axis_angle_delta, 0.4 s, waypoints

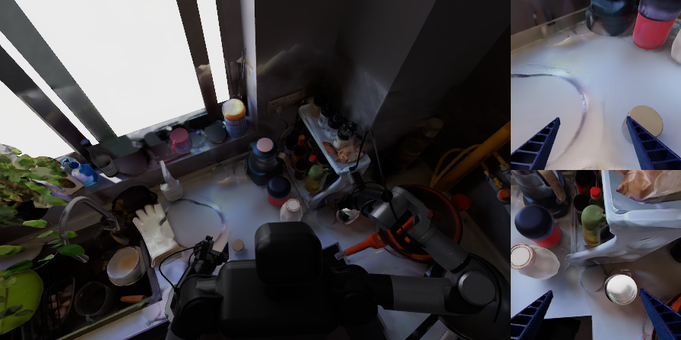R 349 -309 311, 57 17 -81, 30 -95 1, 103. L 259 211 103, 82 -31 -49, -36 -93 -1, 81. Camera -88 41 1352, 48 0 -88, -5 -100 -2

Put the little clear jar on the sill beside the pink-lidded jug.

left position: -6.8 -3.8 -2.8; rotation: 0.03 0.09 -1.00 13.7; gripper: 8.2
